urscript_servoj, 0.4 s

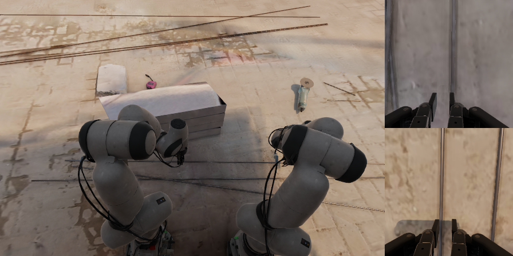R joints -24 20 -3 -136 2 155 55, 447 -464 50, -1 -1 -100, -100 -10 1, 22. L joints 36 16 -44 -151 29 159 -129, 398 134 49, -2 -1 -100, 100 7 -2, 22. Camera -168 46 1209, 57 3 -82, 8 -100 2
servoj([-0.4183, 0.3486, -0.0528, -2.3746, 0.0348, 2.7102, 0.9670]) # right
rq_move(192) # right
servoj([0.6300, 0.2726, -0.7707, -2.6413, 0.5007, 2.7749, -2.2473]) # left
rq_move(191) # left

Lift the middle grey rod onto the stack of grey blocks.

servoj([-0.4284, 0.3528, -0.0463, -2.3569, 0.0595, 2.7053, 0.9578]) # right
rq_move(191) # right
servoj([0.6006, 0.2735, -0.7505, -2.6237, 0.5311, 2.7825, -2.2896]) # left
rq_move(192) # left
